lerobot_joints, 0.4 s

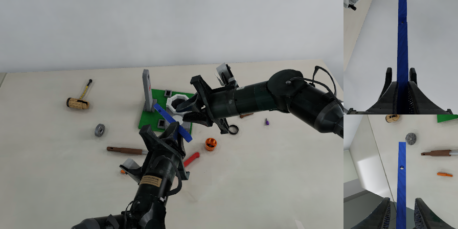R joints 22 90 -65 62 50 11, 308 -22 265, 22 81 -55, -29 -48 -83, 28. L joints -70 88 -41 -73 -60 -79, 260 5 269, 94 -32 -15, 29 48 83, 12. Camera -2 27 714, 56 -3 -83, -5 -100 0
{"right_j1.pos": 22.2, "right_j2.pos": 90.3, "right_j3.pos": -65.1, "right_j4.pos": 62.0, "right_j5.pos": 50.1, "right_j6.pos": 11.2, "right_grip.pos": 28, "left_j1.pos": -69.8, "left_j2.pos": 88.2, "left_j3.pos": -41.0, "left_j4.pos": -72.7, "left_j5.pos": -59.6, "left_j6.pos": -79.4, "left_grip.pos": 12}

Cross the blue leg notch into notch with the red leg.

{"right_j1.pos": 22.2, "right_j2.pos": 90.4, "right_j3.pos": -65.1, "right_j4.pos": 62.0, "right_j5.pos": 50.1, "right_j6.pos": 11.2, "right_grip.pos": 28, "left_j1.pos": -69.9, "left_j2.pos": 88.5, "left_j3.pos": -41.3, "left_j4.pos": -71.3, "left_j5.pos": -59.7, "left_j6.pos": -79.7, "left_grip.pos": 0}
